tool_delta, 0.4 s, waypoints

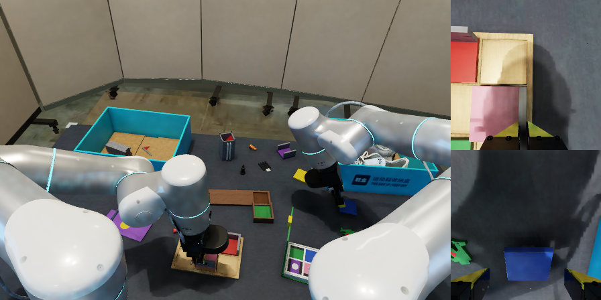R 451 842 720, 49 86 -11, 22 0 98, 74. L -44 854 471, 13 99 -2, -15 0 -99, 7. Camera 911, 2 66 75, 100 -4 0

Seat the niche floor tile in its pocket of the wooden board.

R501500500500500500502 L498500512500500500493
